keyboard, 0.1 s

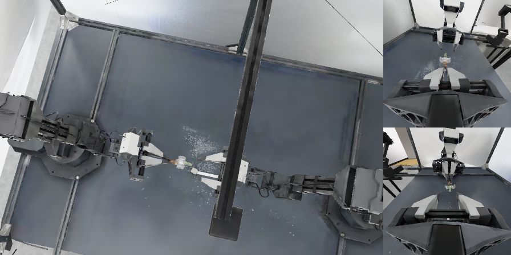R 20 1316 139, -96 17 20, 21 0 98, 47. L -83 1322 165, 94 28 -19, -16 -11 -98, 5. Camera 1444, 0 98 20, 100 0 0

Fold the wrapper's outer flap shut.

R> w1 L> x5
